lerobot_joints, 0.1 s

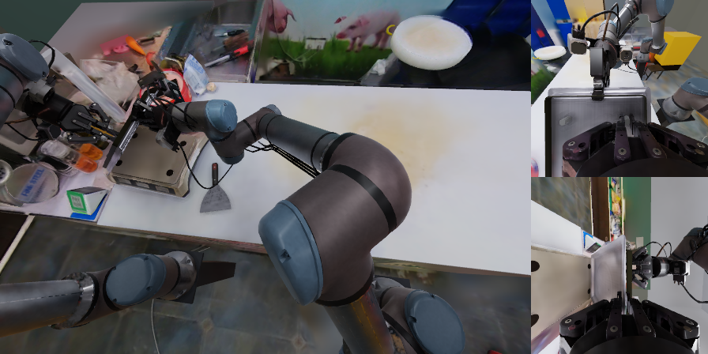R joints 132 -47 78 -195 -48 81, 417 448 314, 9 97 -21, 4 21 98, 10. L joints 115 -89 97 -72 -125 -50, 360 502 298, -7 -67 -74, -100 10 0, 13. Camera 78 -10 752, 39 11 -91, 12 -99 -7
{"right_j1.pos": 132.3, "right_j2.pos": -46.9, "right_j3.pos": 77.9, "right_j4.pos": -194.6, "right_j5.pos": -48.1, "right_j6.pos": 80.6, "right_grip.pos": 11, "left_j1.pos": 115.3, "left_j2.pos": -89.5, "left_j3.pos": 97.3, "left_j4.pos": -72.3, "left_j5.pos": -125.2, "left_j6.pos": -50.0, "left_grip.pos": 15}

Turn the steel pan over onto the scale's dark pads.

{"right_j1.pos": 132.3, "right_j2.pos": -46.9, "right_j3.pos": 77.9, "right_j4.pos": -194.6, "right_j5.pos": -48.1, "right_j6.pos": 80.6, "right_grip.pos": 0, "left_j1.pos": 115.3, "left_j2.pos": -89.5, "left_j3.pos": 97.3, "left_j4.pos": -72.3, "left_j5.pos": -125.2, "left_j6.pos": -50.0, "left_grip.pos": 6}
